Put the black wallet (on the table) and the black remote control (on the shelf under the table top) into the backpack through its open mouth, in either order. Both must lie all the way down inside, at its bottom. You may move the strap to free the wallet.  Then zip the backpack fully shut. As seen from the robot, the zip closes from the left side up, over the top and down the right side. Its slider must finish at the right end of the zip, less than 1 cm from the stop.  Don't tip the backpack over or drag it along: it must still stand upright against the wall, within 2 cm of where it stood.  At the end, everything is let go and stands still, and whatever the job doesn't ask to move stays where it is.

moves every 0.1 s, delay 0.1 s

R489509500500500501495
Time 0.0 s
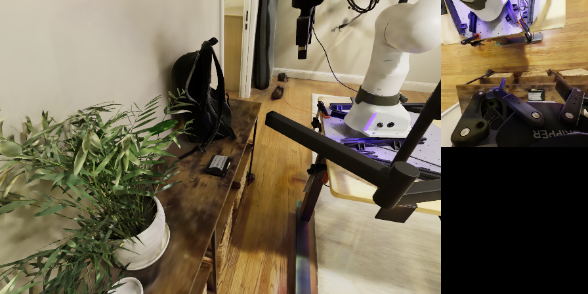C539 R559546410520597510464517408088e661455419

R478518500499499503495
R467527500499499504489
R462533501499499503493
R459535502500498503495
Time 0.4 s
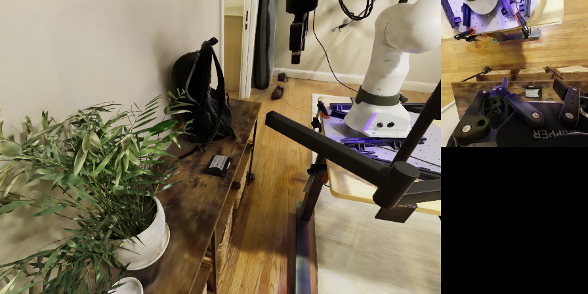C539 R552551409516598508464514408075e656453420

R467527504
R466526504501499502492
R463524503500499503492
R457525502500499504494
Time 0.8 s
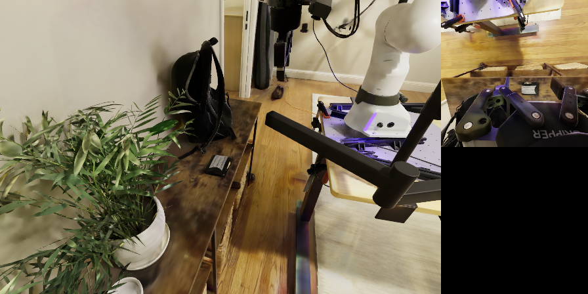C539 R545560409514599508465512407071e647451421

R464520502500499503500
R462522502500500503492
R460523501500500503492
R456526501501500504494
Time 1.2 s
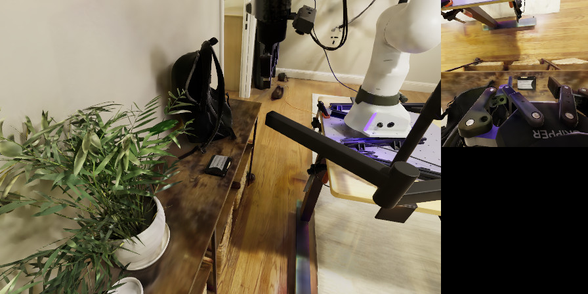C539 R536567409510599507466510407062e636451422

R463521501
R462524501500500503493
R459526501499500503493
R456529502499499504495
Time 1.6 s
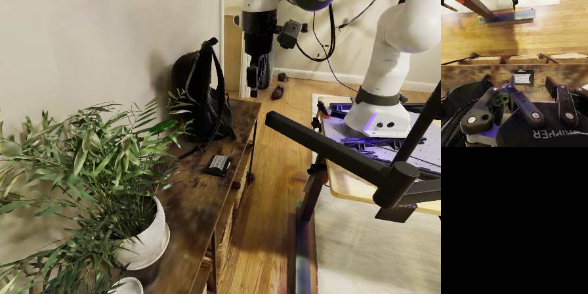C539 R527575409506600507466508406055e625451424

R463524501
R463526502500500503494
R462528502500500503494
R459531503500500504500
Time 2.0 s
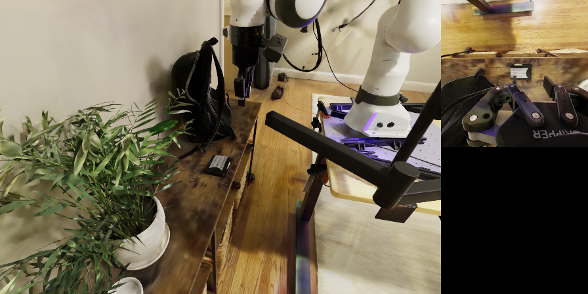C539 R518583410503600506467506406049e614454427

R466526503
R466530505499500502500
R465532508499500503500
R462536509499500503500
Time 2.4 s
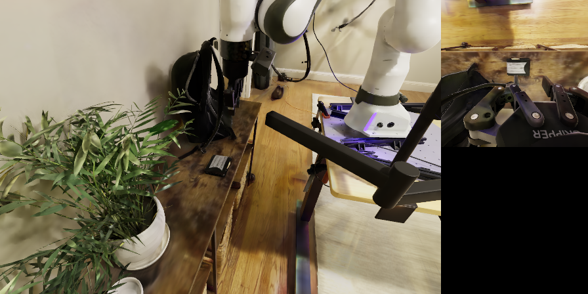C539 R509592410500600505468505405046e602458431

R468530508
R469533508499500502494
R468535508500500503494
R466538510500500503495
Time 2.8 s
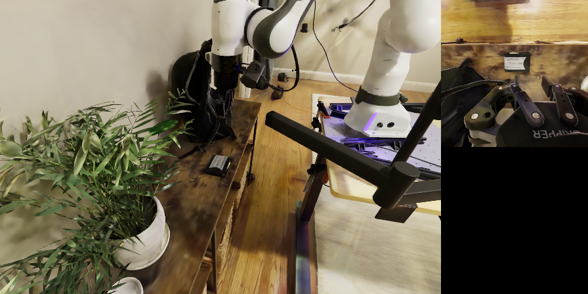C539 R503601412498600504469503405042e593463434

R472532508
R473535508500500502500
R473537510
R472541512500500503500
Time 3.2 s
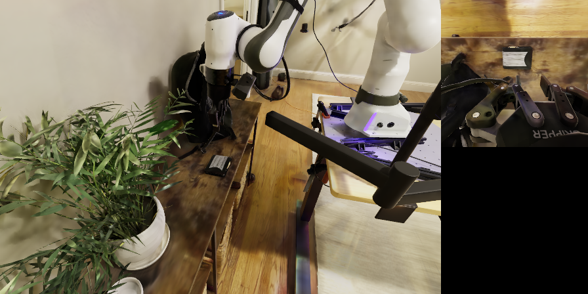C539 R497611415497600503469502405040e585469437

R475534510
R475536511
R475538511501500503500
R473539512501500503500
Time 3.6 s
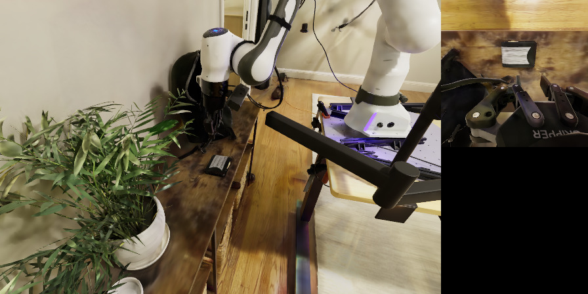C539 R493622418496600502469501405040e577477439

R476534510501500503500
R478532510
R479528509
R480524508
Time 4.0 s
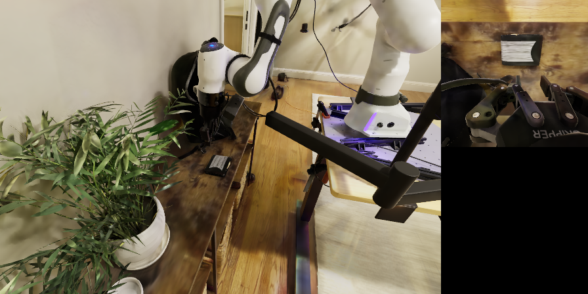C539 R489633421495600502469500405040e571485440

R481520507
R483517507
R484514506501499503500
R486512506501499503500
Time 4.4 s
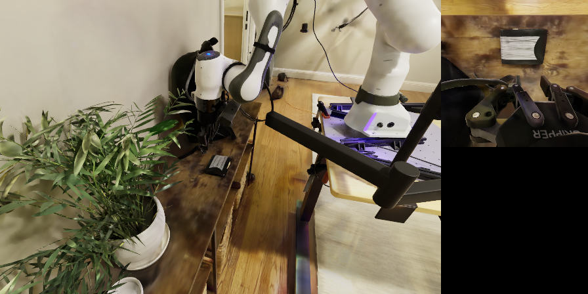C539 R486637422494600502469500405040e568489440

R487511506
R488510506
R487510506
R488508505
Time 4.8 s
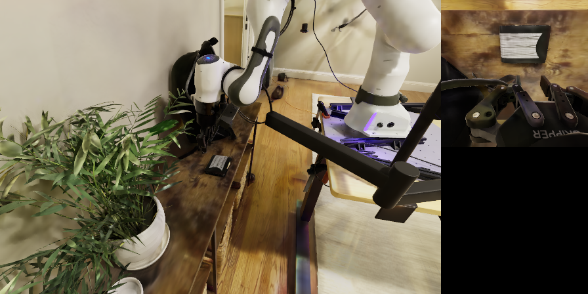C539 R485640423493600501469499405040e566492441

R489505504
R490503503
R491501503
R492501503
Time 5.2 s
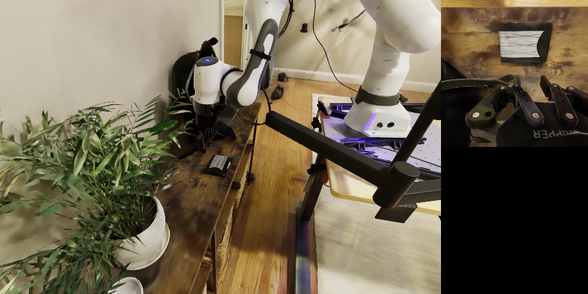C539 R484642424493600501468499405040e565493441

R492501503
R494501503
R496501502
R498501501
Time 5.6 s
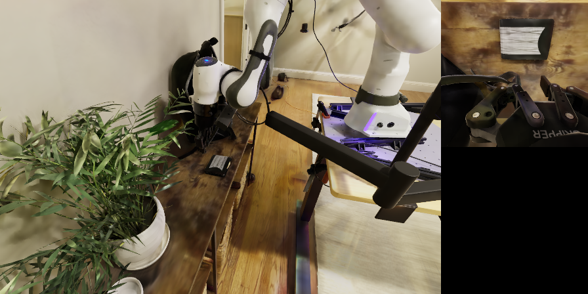C539 R483642424492600502470500405040e565494440

hold
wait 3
R500509499
R500518499
R500533499500501500500
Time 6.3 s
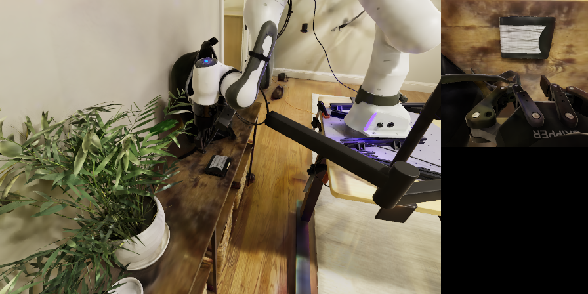C539 R482643424492600503470500405040e564495440

R500544498
R499538498
R498540498
R496539499500502500500
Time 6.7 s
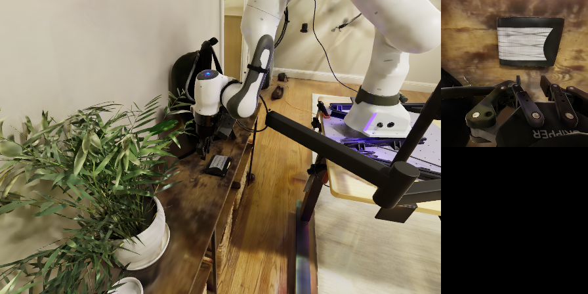C539 R483653424492600503470500405040e561502439

R498534499
R501529498
R506518496
R509509495
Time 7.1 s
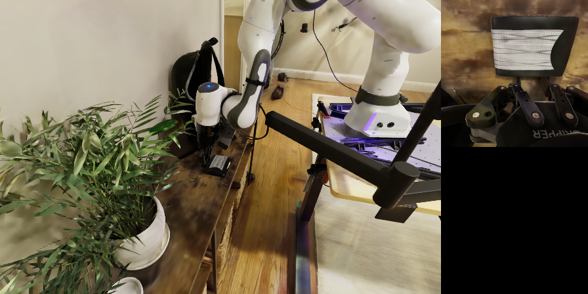C539 R484663424493600503470500405040e559509438

R512502494500500501500
R500500500
R500500500
hold
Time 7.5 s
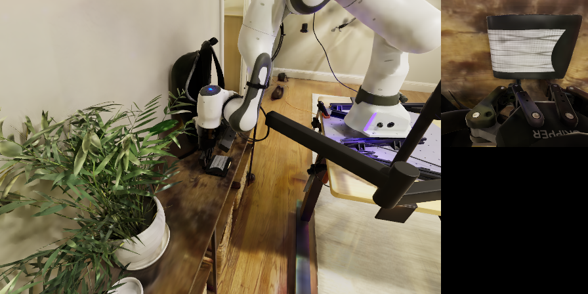C539 R484664423491600503470500405040e558511437

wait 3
R503499500
R506497499
R511497497499500499500
R516496495
R521496494
R525496492500499499500
R529496492
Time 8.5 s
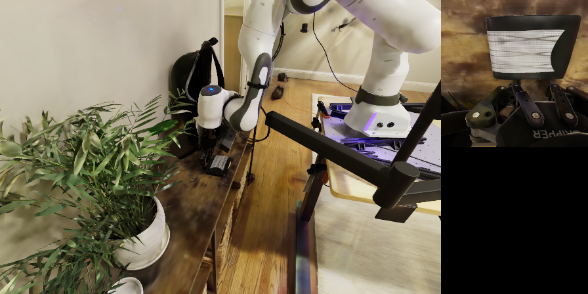C539 R485664422491600502471499404040e558510436

R531496491500499498500
R532496491
R531496493500499498500
R529496494
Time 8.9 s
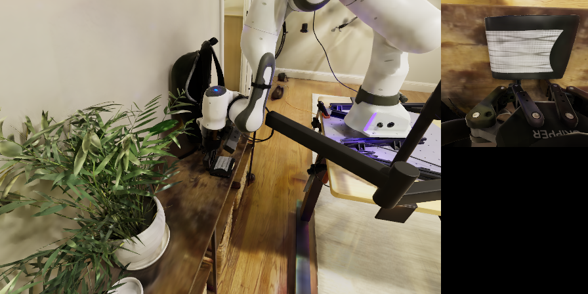C539 R489664420491600502472499404040e559508435

R527496495
R526496495
R526496496501499498500
R525496496
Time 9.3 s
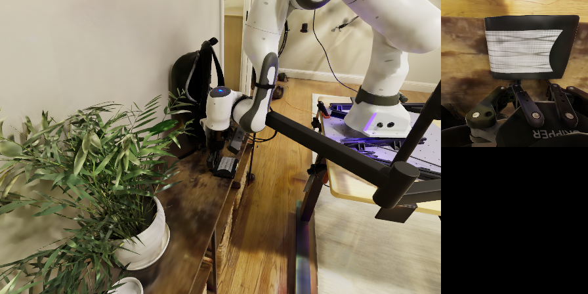C539 R492664419491600502473499404040e559507434

R522496497
R519496498
R516496499
R515496499
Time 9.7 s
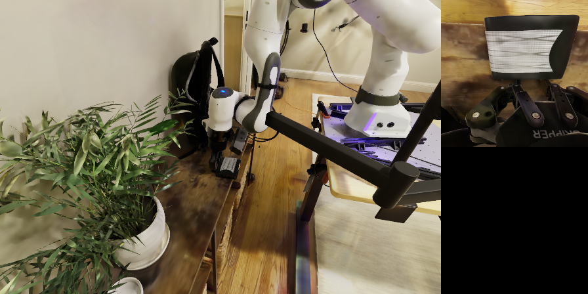C539 R494664419491600502474500404040e559506433

R513496500
R509496500
R503496500
R498496501
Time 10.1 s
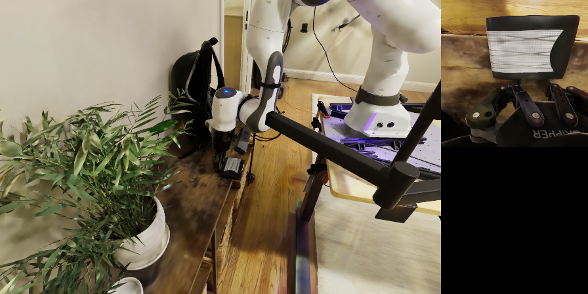C539 R499664418493600502473500404040e560505432

R496496501
R496498501
R496499500
R497500500
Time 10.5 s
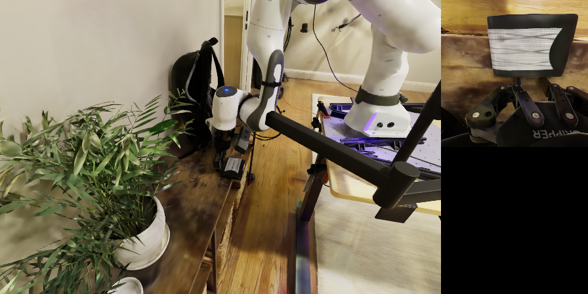C539 R498663418493600503473500404040e560504432

R498501500
R498501500
R498501500
R498501500
R498501500
R498501500
R498501500
R498501500
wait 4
